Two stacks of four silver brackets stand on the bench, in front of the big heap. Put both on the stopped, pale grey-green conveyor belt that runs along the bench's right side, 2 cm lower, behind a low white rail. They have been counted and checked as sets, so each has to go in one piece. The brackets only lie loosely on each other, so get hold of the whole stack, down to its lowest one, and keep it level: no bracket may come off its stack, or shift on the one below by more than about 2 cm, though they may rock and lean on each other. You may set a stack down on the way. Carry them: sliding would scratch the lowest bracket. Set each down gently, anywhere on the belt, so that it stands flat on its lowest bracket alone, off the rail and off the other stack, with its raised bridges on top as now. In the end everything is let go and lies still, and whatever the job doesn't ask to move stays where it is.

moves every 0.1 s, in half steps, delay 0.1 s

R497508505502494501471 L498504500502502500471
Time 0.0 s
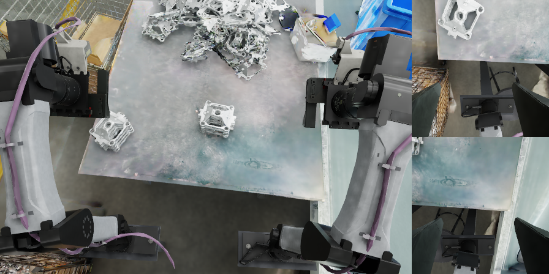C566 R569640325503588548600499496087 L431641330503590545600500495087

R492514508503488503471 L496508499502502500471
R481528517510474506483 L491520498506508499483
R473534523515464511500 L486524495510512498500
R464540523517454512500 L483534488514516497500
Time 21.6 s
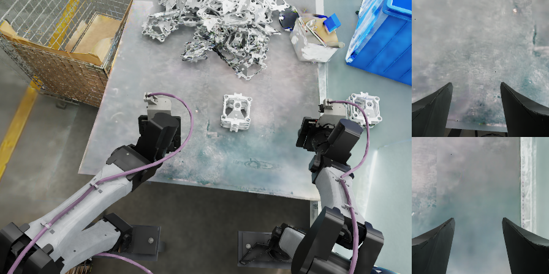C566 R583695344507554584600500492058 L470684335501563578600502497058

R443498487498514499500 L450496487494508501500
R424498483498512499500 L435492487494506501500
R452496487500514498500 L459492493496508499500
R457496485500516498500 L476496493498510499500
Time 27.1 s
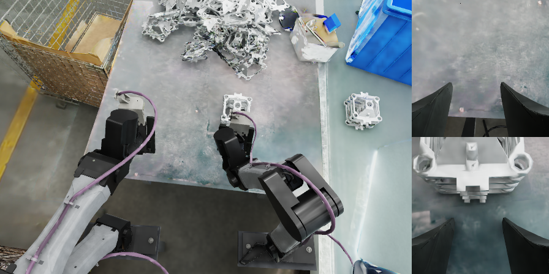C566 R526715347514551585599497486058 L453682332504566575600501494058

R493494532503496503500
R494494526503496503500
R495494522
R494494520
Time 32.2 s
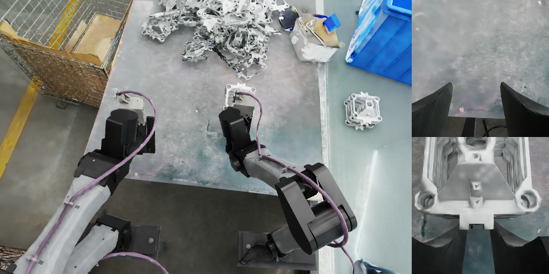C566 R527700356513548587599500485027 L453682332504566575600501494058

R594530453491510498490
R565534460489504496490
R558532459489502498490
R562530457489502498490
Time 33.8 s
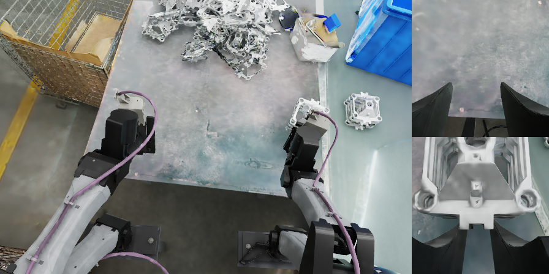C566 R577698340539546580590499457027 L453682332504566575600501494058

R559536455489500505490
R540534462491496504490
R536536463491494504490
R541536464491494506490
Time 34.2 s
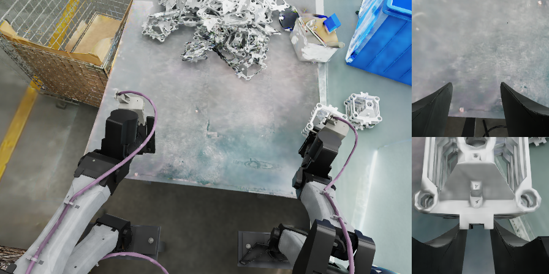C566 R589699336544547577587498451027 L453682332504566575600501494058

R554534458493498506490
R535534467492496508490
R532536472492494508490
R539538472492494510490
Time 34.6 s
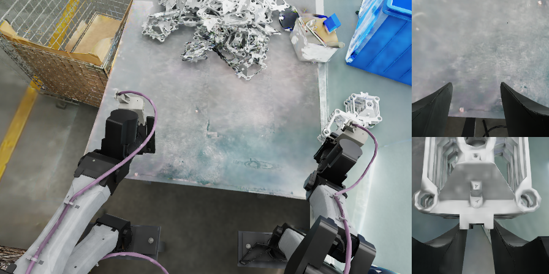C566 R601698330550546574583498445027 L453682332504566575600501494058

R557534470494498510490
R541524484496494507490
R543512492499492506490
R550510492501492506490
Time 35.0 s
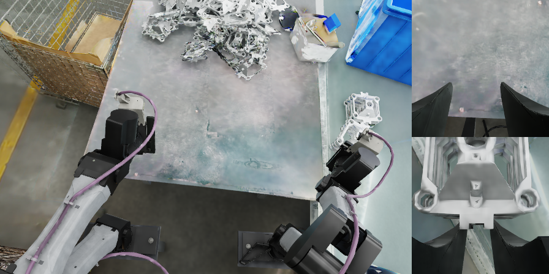C566 R611702324553550569580497440027 L453682332504566575600501494058

R564512485501498506490
R543514490499494506490
R535536494499494506490
R534554496501492506490
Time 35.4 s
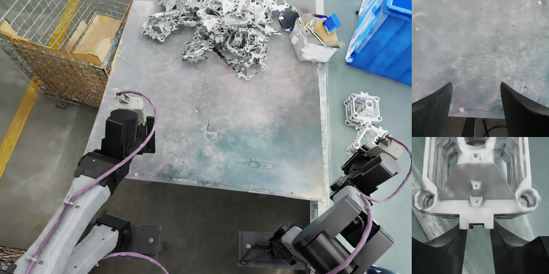C566 R622701321557549566577497436027 L453682332504566575600501494058

R533568490500494508490
R518562490496492511490
R501556498498490511490
R494550508502488508490
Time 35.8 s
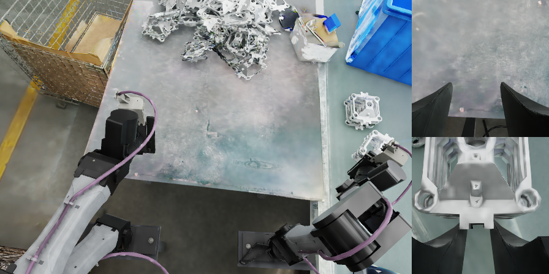C566 R629708318559549564574497433027 L453682332504566575600501494058

R487552507502488508490
R480556503500488510490
R477554499498488511490
R472554496497490513490
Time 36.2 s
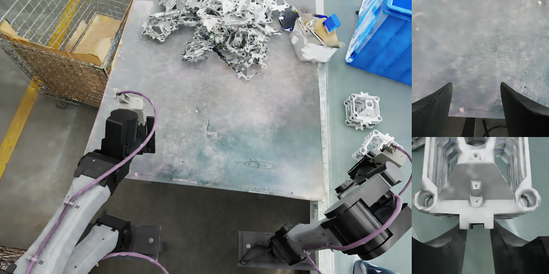C566 R632711320560546565575496434027 L453682332504566575600501494058

R470550493497490513490
R470550493497490513490
R470552493497490513490
R467560491495490515490
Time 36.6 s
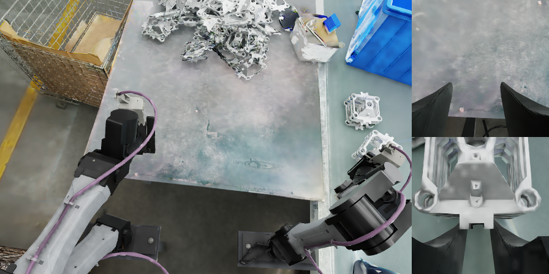C566 R632713320560546565575496434027 L453682332504566575600501494058

R465556490495490515490
R465548490497490513490
R467540491497490513490
R465542490497490515490
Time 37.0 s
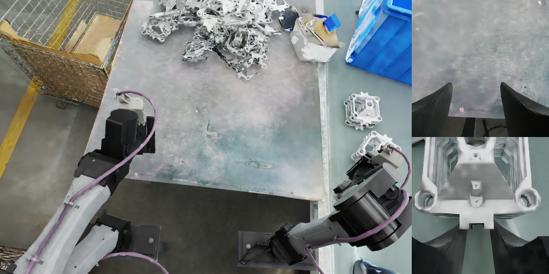C566 R633715320560545565575496434027 L453682332504566575600501494058

R462544488495490515490
R462546488495490515490
R467538489497490513490
R478524495498492509490
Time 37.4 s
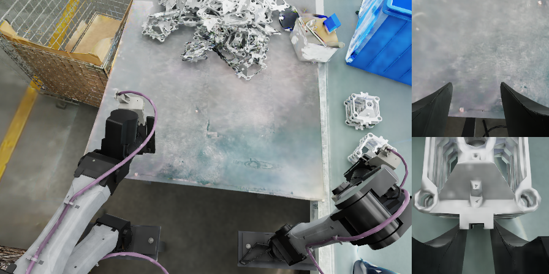C566 R630718319557549566576498435027 L453682332504566575600501494058

R490508500
R497502503
hold
hold
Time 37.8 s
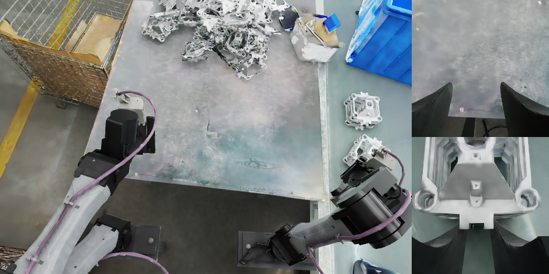C566 R628720319554550568578500438027 L453682332504566575600501494058

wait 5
R500502498
R499506496
R499504496500502500532
R499502496500502500532
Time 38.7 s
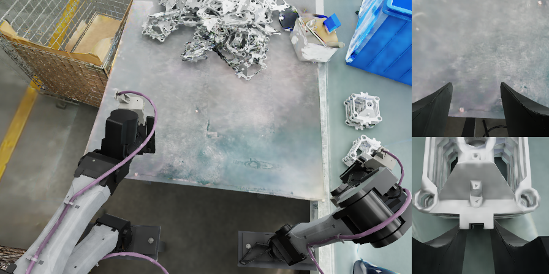C566 R628721319554550568578500438029 L453682332504566575600501494058

R499504496500502500527
R497506495
R497506495
R494508493
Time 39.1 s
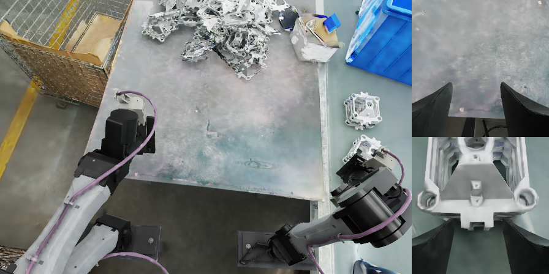C566 R629720319554549568578499438058 L453682332504566575600501494058

R494508493
R488500484
R482490476
R473458463
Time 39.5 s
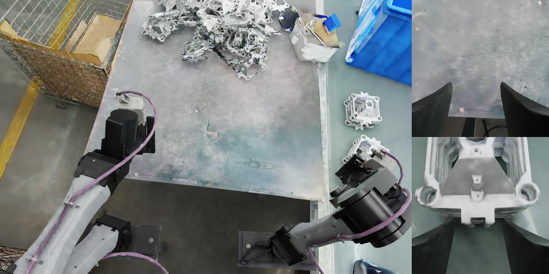C566 R627721318554550568578500438058 L453682332504566575600501494058

R469424458498500499500
R473392465500498498500
R479374474499496496500
R491390488503496493500
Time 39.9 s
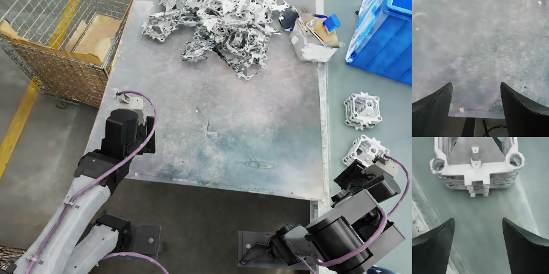C566 R620712309552558563577502436058 L453682332504566575600501494058

R511400502505496486500
R514434507505496488500
R510460508504496493500
R511470510505496495500
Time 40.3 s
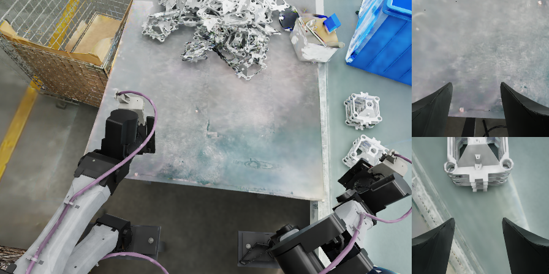C566 R619702307552557564577500436058 L453682332504566575600501494058

R511472510505496495500
R511470510504498493500
R511472510503498493500
R508474508503498495500
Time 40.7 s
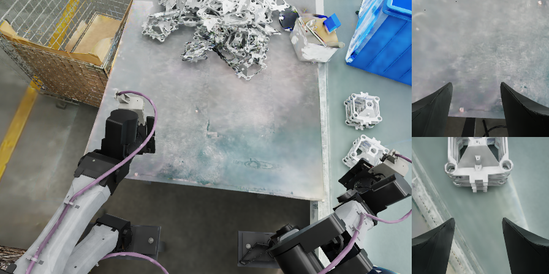C566 R619701307552556564577501437058 L453682332504566575600501494058

R506484507
R501492504
hold
hold
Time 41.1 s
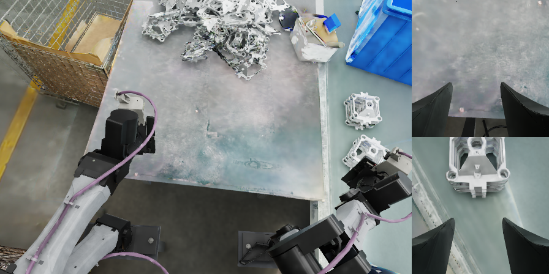C566 R620698308553555565578500437058 L453682332504566575600501494058

hold
hold
hold
hold
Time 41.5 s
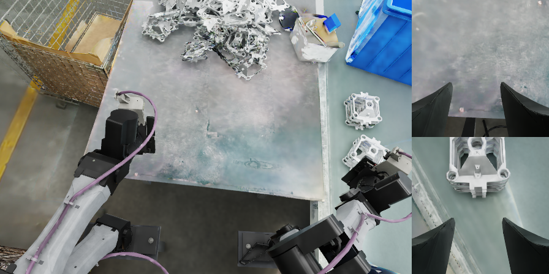C566 R620698308553555565578500437058 L453682332504566575600501494058

hold
hold
hold
hold
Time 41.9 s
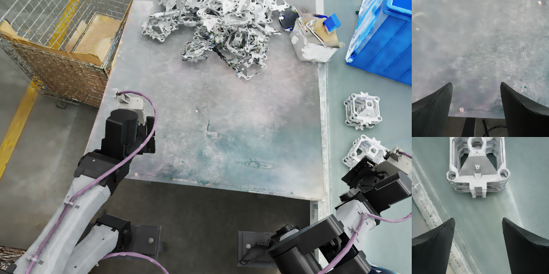C566 R620698308553555565578500437058 L453682332504566575600501494058

hold
hold
hold
hold
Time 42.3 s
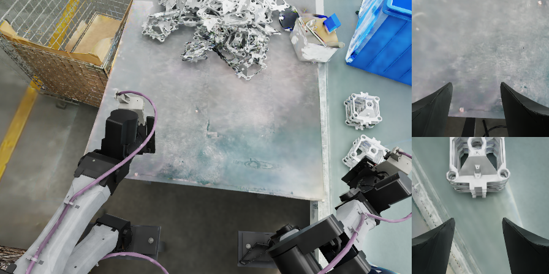C566 R620698308553555565578500437058 L453682332504566575600501494058

done
